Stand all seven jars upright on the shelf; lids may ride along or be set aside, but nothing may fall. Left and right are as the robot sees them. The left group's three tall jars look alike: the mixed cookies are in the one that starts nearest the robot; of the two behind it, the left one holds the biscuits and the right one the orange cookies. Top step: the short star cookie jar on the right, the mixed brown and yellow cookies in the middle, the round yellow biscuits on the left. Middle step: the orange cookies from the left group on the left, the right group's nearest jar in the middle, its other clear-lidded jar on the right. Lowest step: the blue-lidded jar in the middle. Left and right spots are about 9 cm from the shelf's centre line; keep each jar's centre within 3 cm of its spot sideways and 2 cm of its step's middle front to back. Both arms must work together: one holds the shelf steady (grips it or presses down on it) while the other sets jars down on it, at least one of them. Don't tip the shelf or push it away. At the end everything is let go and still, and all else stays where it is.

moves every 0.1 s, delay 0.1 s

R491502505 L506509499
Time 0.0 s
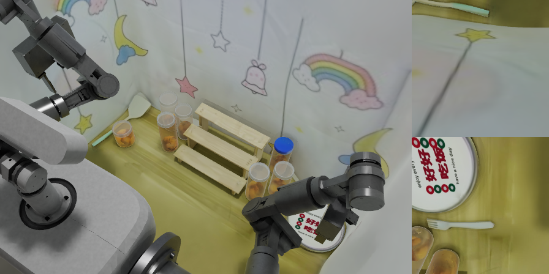C555 R583736340502600499446501416094e532717340 L389702445502600504449504414094e430684418

R484504509 L511520497
R469507518 L519537494
R456510525 L527550493
R452512530500494497500 L529556492504507504500
R450512533501487493500e458522481 L529556492509513508500
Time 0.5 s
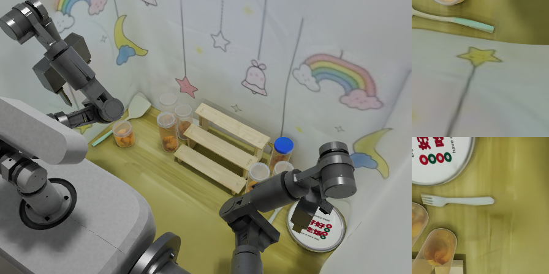C555 R565740352505600500449502414094e517720338 L400722443500600508447507415094e429703403

R454513531502480489500e475535470 L526550491513518512500
R462514527502475486500 L519544493516522515500e464575443
R467512526503474485500 L517540493517523516500e458566441
R470511524503473485500e487528469 L515537494517523516500
R473511523502473484500e495527469 L516538493517524516500
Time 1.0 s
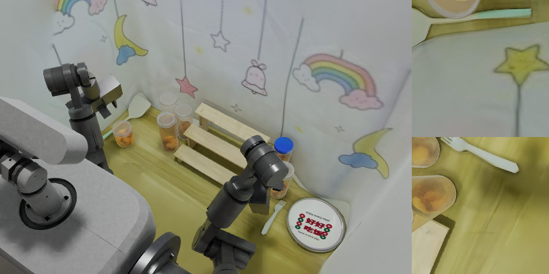C555 R542745368526596513496515401094e502734323 L411743441484589542418511444094e414736372

R476511522503474484500 L517540492517523516500e428550456
R477511522503474485500 L517543490514519514500e424543477
R476511523502474485500e515522474 L515546491512517513500
R476511525503474485500e527522477 L511535492507510508500
R478512526503473484500 L506525493502504504500e477509503
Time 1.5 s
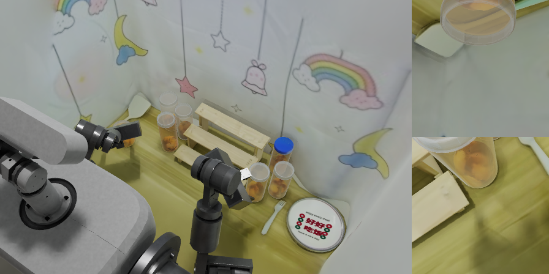C555 R528750382540583537550514414094e503746309 L421762438483571569403502475094e387755355

R474514531503473485500 L502513497e487506513
R472516535503474485500e526511487 L499505499
R473516534502481488500e524505497 L498503499
R477515533502487492500 L498504499
R484510525502493496500 L498503498e495502513
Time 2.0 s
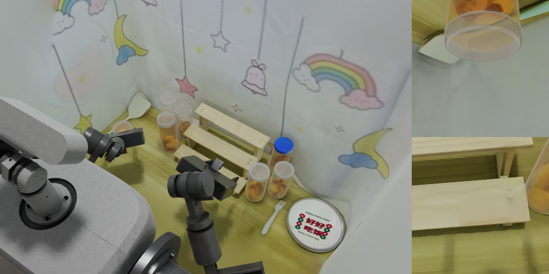C555 R512759399539572557582501443094e513751303 L422764438484570570403501476094e382757356

R491507516 L498503498e495502516
R497503508e506497507 L498502500
R501500502e508498505
R503499501
R503500500
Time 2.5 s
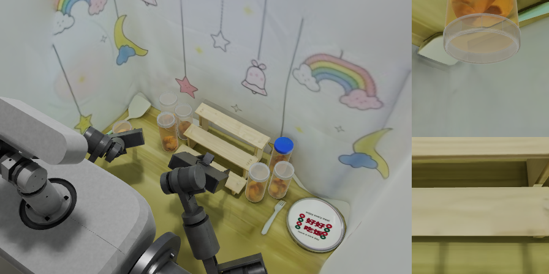C555 R508761403538571559584501445094e514750306 L422765438483570569403501476094e381757359

R503500500
R503500500
hold
hold
hold
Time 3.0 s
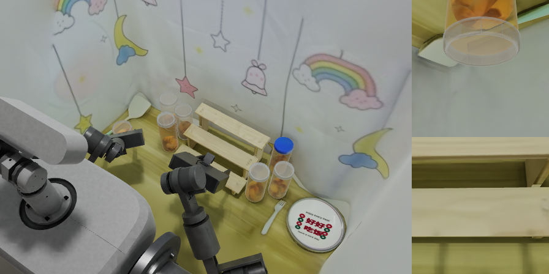C555 R509761403538571559583501445094e515750305 L422765437483570569403501476094e379758360

hold
R504507504 L499507505
R507514508 L497514510
R510524511 L495523517
R512531513e518503497 L493530523
R510532510e517503496 L492531524
R508532508 L493530524
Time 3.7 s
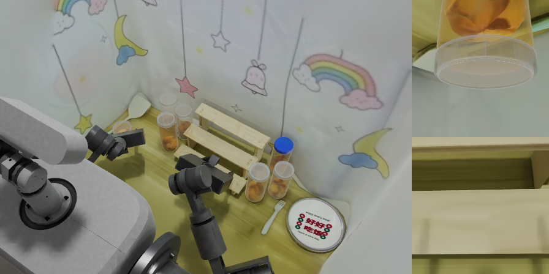C555 R514774409539571559583501444094e519752303 L420777447484570570403501476094e373759363

R504524504 L495524519
R501516501 L496518513
R499512498 L497513510
R498509495 L497510508
R497507495 L499505504
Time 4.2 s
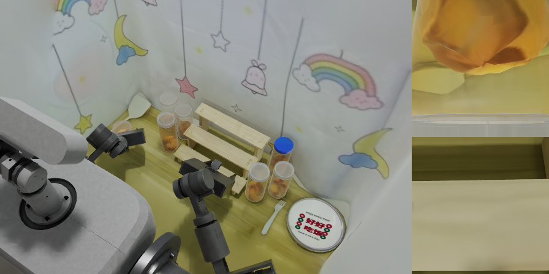C555 R514782410539571559583501444094e522753301 L418787454484570570403501477094e368760366

R497507496e506501498
R498504498e506500501
R500502499
hold
hold
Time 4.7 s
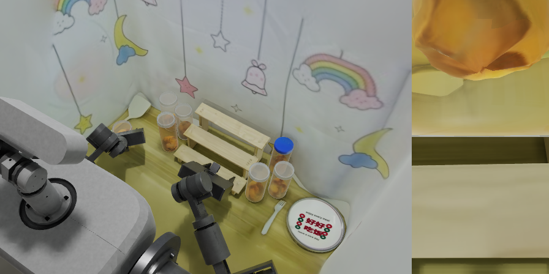C555 R514784409539571559583501445094e523753300 L417787455484570570403501476094e368760366

L499500500500500500469
R500501499 L498500500500500500470
L499500500500500500488
R499501499 L500500500500500500490
L501493499500500500490
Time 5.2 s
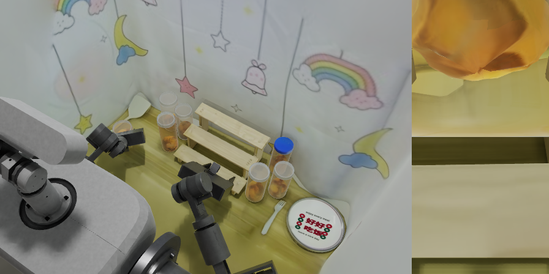C555 R513784409539570559583501445094e523753300 L417787455484570569403501477074e369760367

Re506499503 L502485499500500500490
Re507498504 L505473498
L508462498
L509455497
L510450497
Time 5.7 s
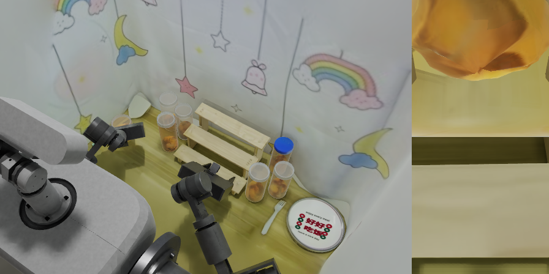C555 R513784409539570559583501445094e524753301 L420769453483570569403500477074e378757371

L511450498
L510452498
L508460498
L507467499
Re507498504 L505476499
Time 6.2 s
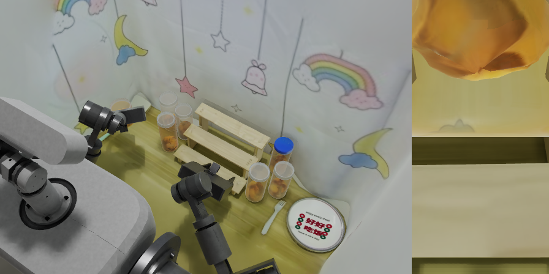C555 R513784409539570559583501445094e525753301 L424749452483570569403500476074e391752378

Re507498504 L504484499e509492519
L502492500e503496515
L500497501
hold
hold
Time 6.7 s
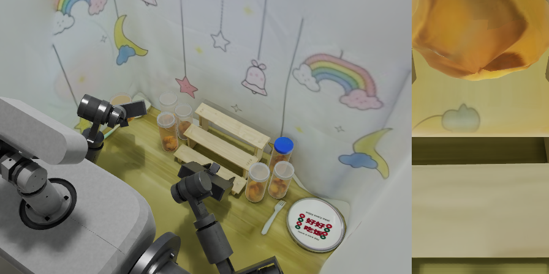C555 R513784409539570559583501445094e526753301 L425744452484570569403501476074e397748383

hold
R499503499 L508495499
R499504498 L517490497
R499504498 L535483493500504500490
R498504497 L549479490500508500490e530479513
R498504497 L557481489500515500490e523482515
R498505497 L559484490500521500490
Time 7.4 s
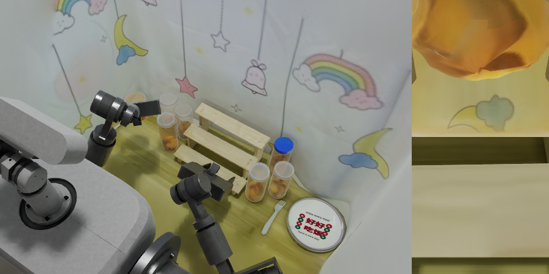C555 R513784409539569560583501445094e526753301 L445736448492570571401501488074e406742386

R498505497 L556490491500523500490
R499504498e506499503 L553494490500525500490
R499504498e506498504 L549496491500525499490e498496516
R498504498 L546498492500525499490e495497521
R498504498 L545500493500525500490
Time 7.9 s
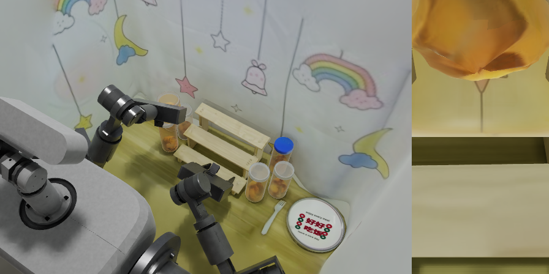C555 R513784409539569561583501445094e527753301 L474733443525570566406501535074e409739390

R499504497 L546502492500525500490
R498504498 L548502491500525500490
R498504498 L549503491500524500490e498493519
R499505498 L554505490500523500490e501490520
R498504498 L558507490500523500490
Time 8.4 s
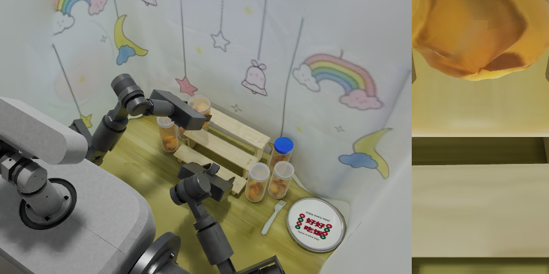C555 R513784409539569561583501445094e527753301 L504736439554571546436500577074e410735397

R498504498 L560509489500517499490
R499504498 L560509490500511499490
R498504498 L559511490500506500490
R498504497 L557513490e528475497
R499505498 L549513491e524477499
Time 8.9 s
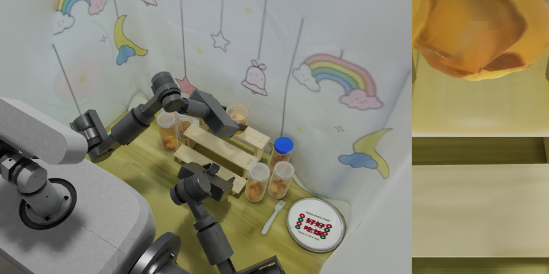C555 R513784409539569561583501445094e527753301 L533742435560571537447500585074e418728398

R499504498e505499503 L538515494
R498504498e505499503 L521514496
R498504498 L507513498
R499504498 L502511499e496499509
R498504498 L500508500e496498513
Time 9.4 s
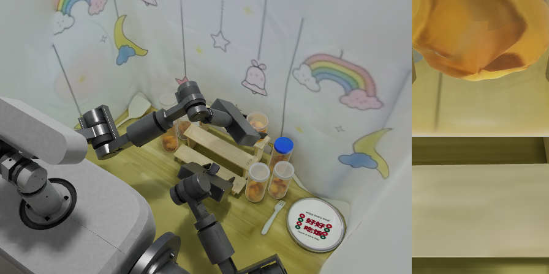C555 R513784409539569561583501445094e528752302 L544749432561570537448500585074e424722397

R498505498 L500503501
R499505497
R498504498
R498504498
R499505498
R499504498
R498504498
R498504498
R499504498
R499504498
R498505497
R498505498
R499504498
R498504498 L500500500500500500515
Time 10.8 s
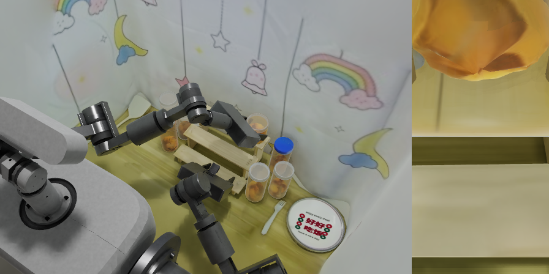C555 R513784409539569561583501445094e528752302 L544749432561570537448500586074e423722400

R498504498 L500499500500500500515
R499504498 L500500500500500500505
R498504498
R498504497
R499504498
R499502499 L490496494
R500501500 L479492488
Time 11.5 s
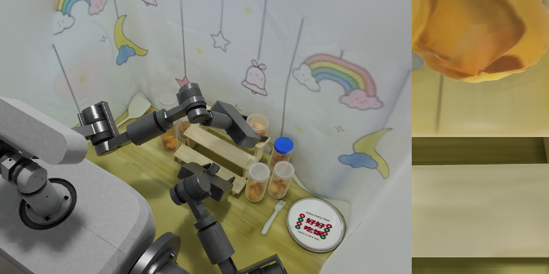C555 R513784409539569561583501445094e528752302 L543748431561570537448500586089e421723400

R500500500 L465496488
R501499501 L456499489e471522510
R501498501 L462503495498499502500e477514513
R501497501 L474502500498499503500
L487500501
